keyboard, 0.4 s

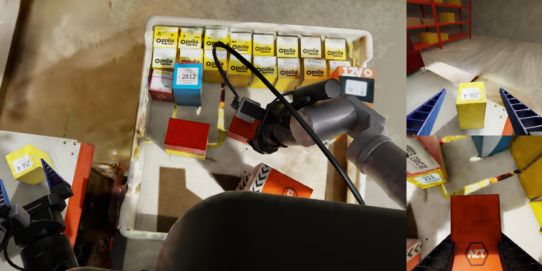R 119 969 248, -43 88 18, 39 0 92, 56. L -364 832 122, -44 13 89, 89 -4 45, 91. Camera 1014, 0 97 23, 100 0 0

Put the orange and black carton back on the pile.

R> r2 s1 x41
